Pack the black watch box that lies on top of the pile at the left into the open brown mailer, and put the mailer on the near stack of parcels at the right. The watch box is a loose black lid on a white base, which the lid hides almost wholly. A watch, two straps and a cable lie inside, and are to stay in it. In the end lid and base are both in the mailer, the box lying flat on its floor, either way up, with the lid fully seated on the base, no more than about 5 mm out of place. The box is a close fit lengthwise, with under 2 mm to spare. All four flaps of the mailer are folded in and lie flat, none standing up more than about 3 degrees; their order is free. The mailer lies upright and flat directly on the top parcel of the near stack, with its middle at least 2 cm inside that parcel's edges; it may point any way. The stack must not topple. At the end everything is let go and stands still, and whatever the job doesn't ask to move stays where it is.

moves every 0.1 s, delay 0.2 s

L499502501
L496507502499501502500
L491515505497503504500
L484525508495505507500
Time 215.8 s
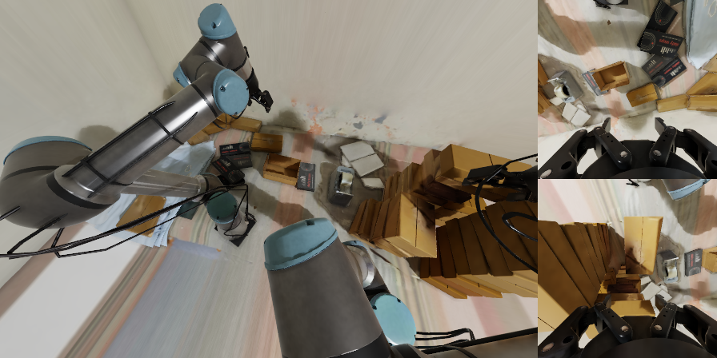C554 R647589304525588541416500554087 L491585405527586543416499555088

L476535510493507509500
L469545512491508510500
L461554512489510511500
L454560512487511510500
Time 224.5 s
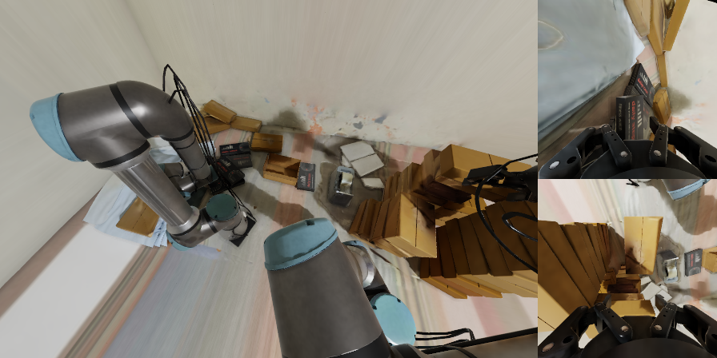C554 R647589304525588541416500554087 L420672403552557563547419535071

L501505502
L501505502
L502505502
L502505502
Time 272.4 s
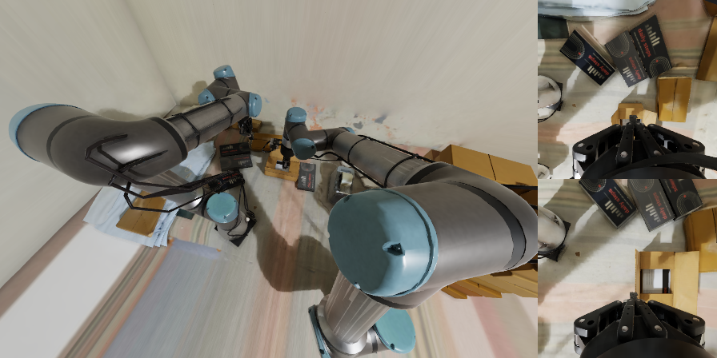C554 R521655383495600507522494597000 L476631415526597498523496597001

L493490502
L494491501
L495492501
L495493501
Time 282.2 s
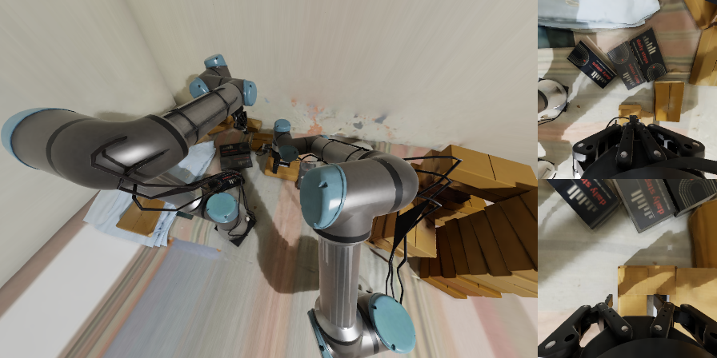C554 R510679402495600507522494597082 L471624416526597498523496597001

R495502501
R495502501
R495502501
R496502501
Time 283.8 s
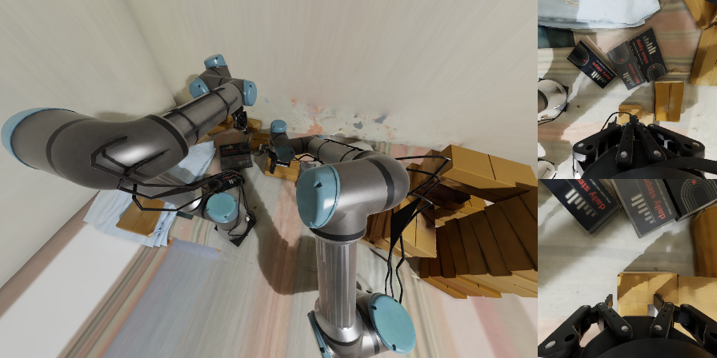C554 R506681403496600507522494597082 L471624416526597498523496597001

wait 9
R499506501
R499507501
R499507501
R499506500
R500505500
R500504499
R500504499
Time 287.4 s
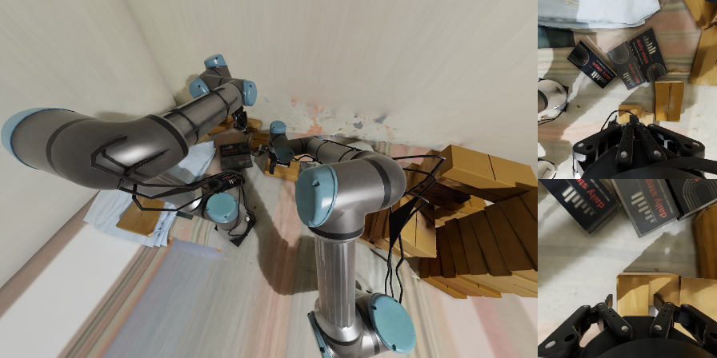C554 R506681403496600507522494597083 L471624416526597498523496597001

R518499496
R518501496
R517501497
R516501497
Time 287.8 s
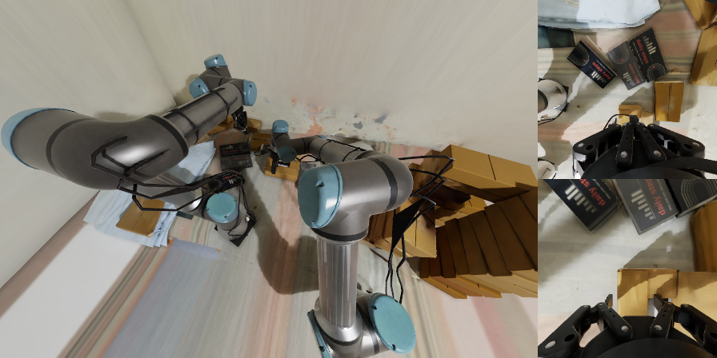C554 R510680402496600507522494597083 L471624416526597498523496597001

R515501497
R513502497
R512502498
R510503498
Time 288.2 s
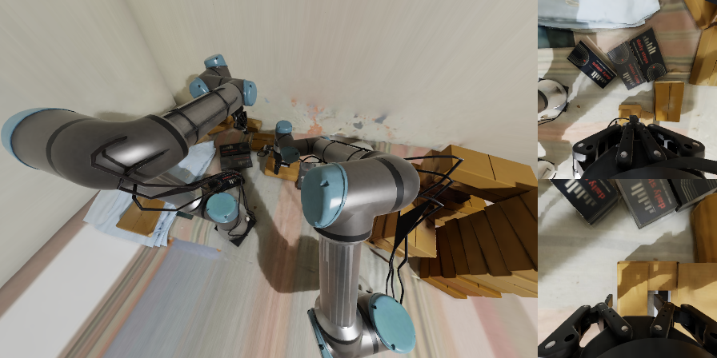C554 R514681401496600507522494597083 L471624416526597498523496597001

R508504499
R507505499
R506506500
R505506500
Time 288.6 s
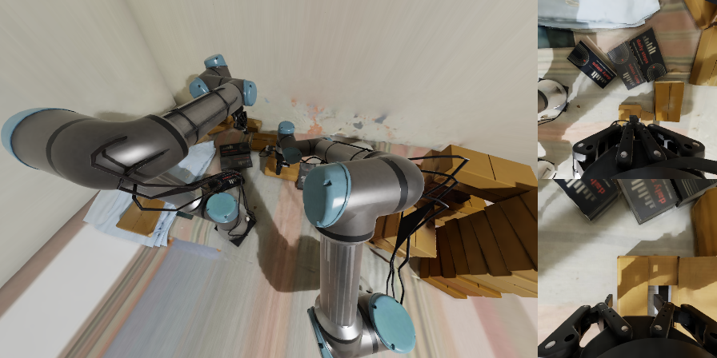C554 R516681401496600507522494597083 L471624416526597498523496597001

R505505500
R504505500
R504505499
R503505499
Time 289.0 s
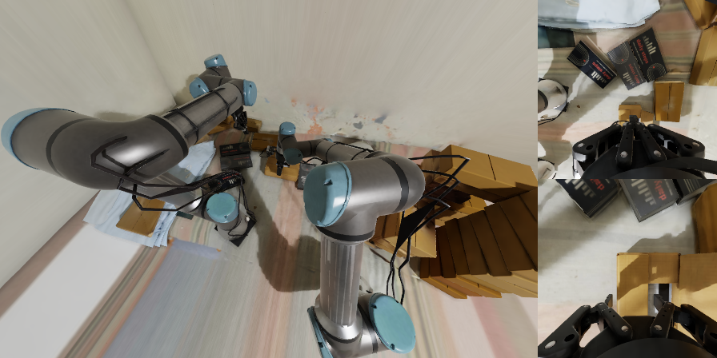C554 R517682401496600507522494597083 L471624416526597498523496597001

R503505499
R503505500
R503505500
R503505500
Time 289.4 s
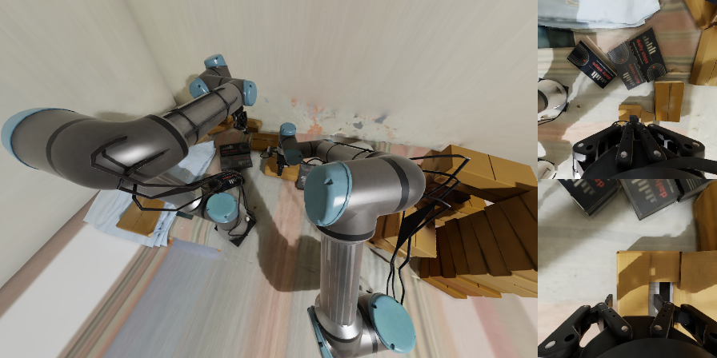C554 R518683401496600507522494597083 L471624416526597498523496597001

R503506500
R503506500
R503507500
R503507499
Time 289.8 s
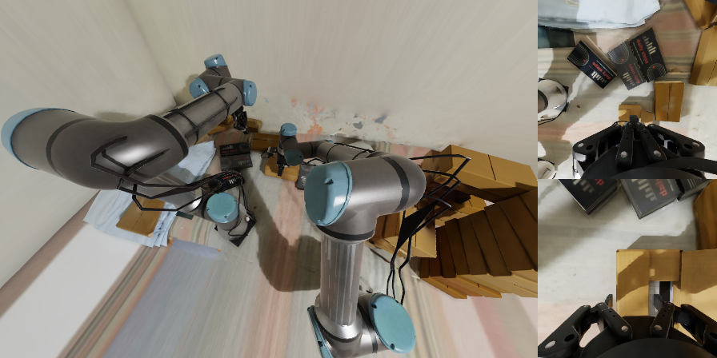C554 R518683401496600507522494597083 L471624416526597498523496597001

R503506499
R502505499501500500460
R502504500501500500460
R501503500501500500460
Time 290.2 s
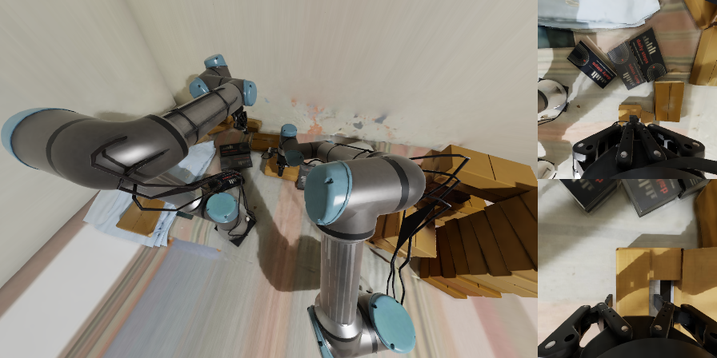C554 R519684401496600507522494597083 L471624416526597498523496597001

R501502500
R501501500500500500460
R501501500500500500460
R501501500499500500460
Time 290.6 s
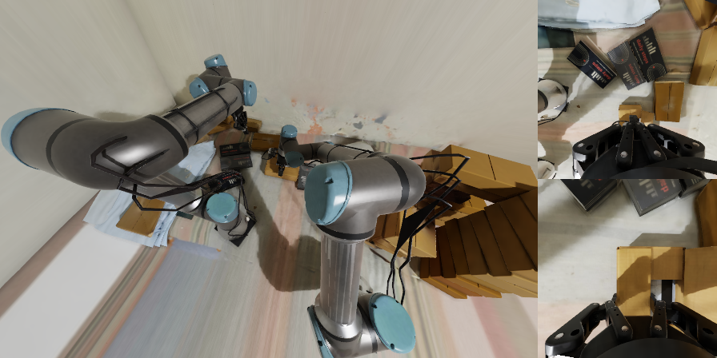C554 R519685400495600508522493597063 L471624416526597498523496597001

R501501500499500500460
hold
hold
hold
hold
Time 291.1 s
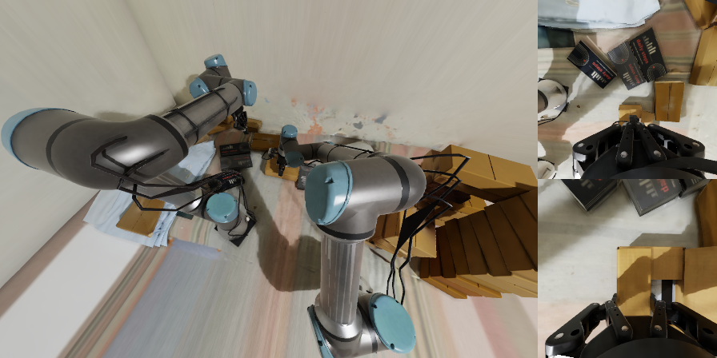C554 R519685400495600508521493597063 L471624416526597498523496597001

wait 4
R501490500
R501479499
R505467492500497500490
R509456486501494500490
R519450470502487500490
R527449455501482499490
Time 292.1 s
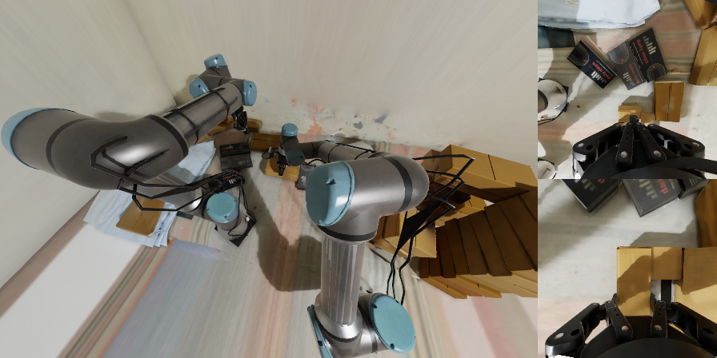C554 R520680400495600507520494598063 L471624416526597498523496597001

R534448444501478499490
R538448437501475499490
R530460450501480499490
R531460448501480499490
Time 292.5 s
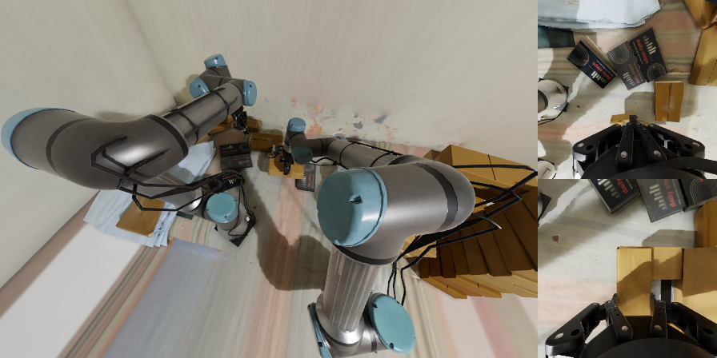C554 R527668389495600507505493600063 L471624416526597498523496597001

R533460446502479499490
R536456441502477499490
R540452436502475499490
R531462449501480499490
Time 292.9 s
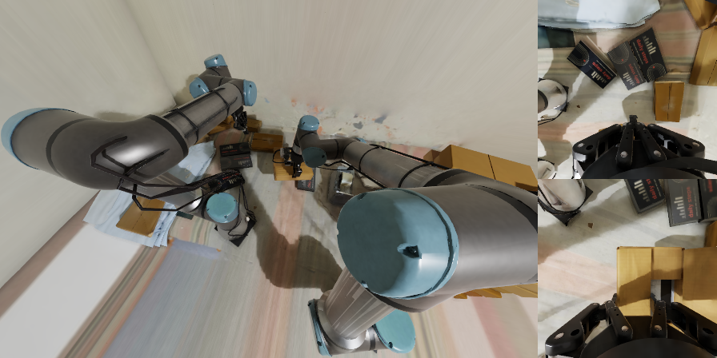C554 R535659376494600508488492599063 L471624416526597498523496597001

R531461448501479499490
R532460446501478499490
R536456440501476498490
R539453435502475498490
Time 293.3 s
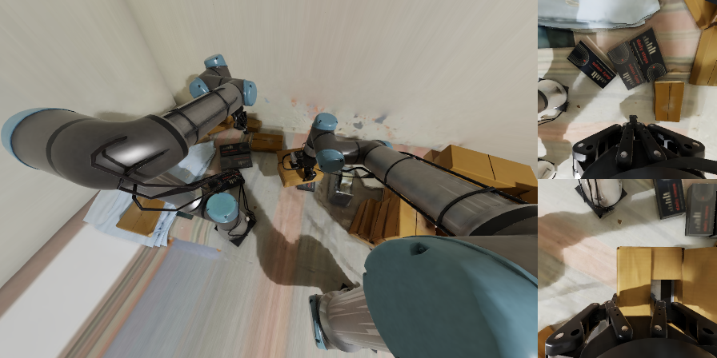C554 R543649363494600508470491595063 L471624416526597498523496597001

R530463449501480499490
R531462447501480499490
R532461446501479499490
R536456440501477499490
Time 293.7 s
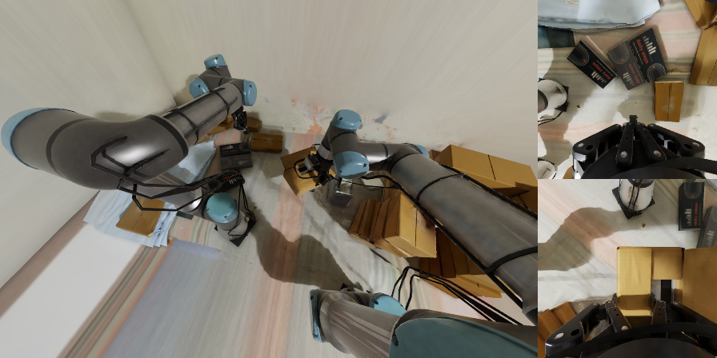C554 R552639349494600508452490587063 L471624416526597498523496597001

R539453435502474499490
R530463449501480499490
R531462447501479499490
R532461446501479499490
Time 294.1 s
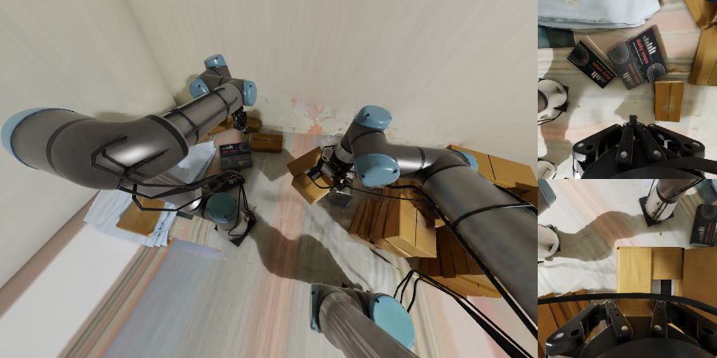C554 R561629335493599508436490576063 L471624416526597498523496597001

R534458442501477499490
R536456439501476499490
R531460446502479499490
R526465454502482499490
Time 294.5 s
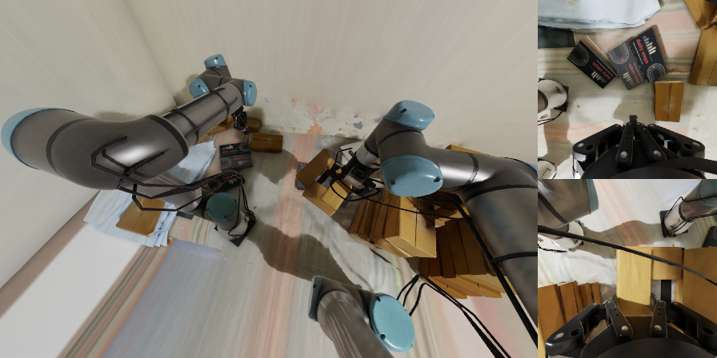C554 R569620322493600507423490564063 L471624416526597498523496597001

R517475468501488499490
R510484480501492499490
R505490489500496500490
R503494495
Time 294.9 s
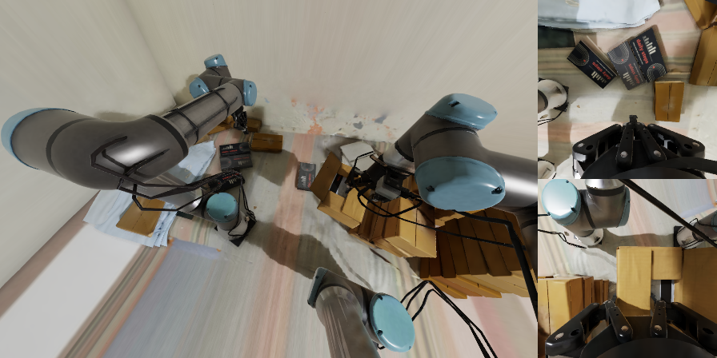C554 R574612312493599507415490552063 L471624416526597498523496597001

R501496498
R500497499
R500498500
hold
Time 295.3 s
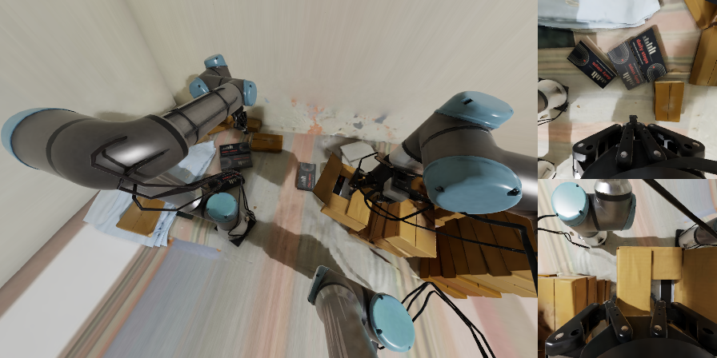C554 R575611311493599507414490551063 L471624416526597498523496597001

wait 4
R504501500
R516503501
R535506501
R557509499500500499490
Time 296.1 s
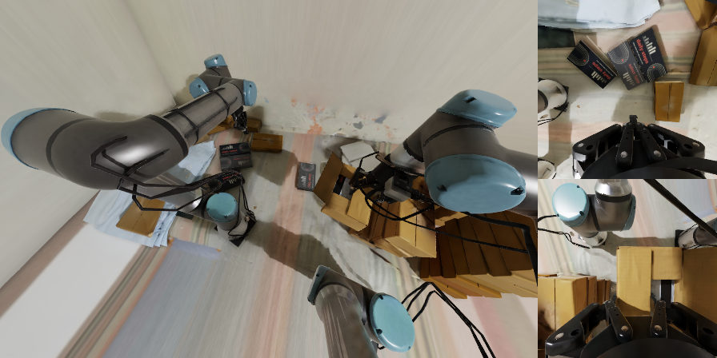C554 R576611311492599507415490551063 L471624416526597498523496597001

R578513494
R594516486
R605518476
R610519465499500499490
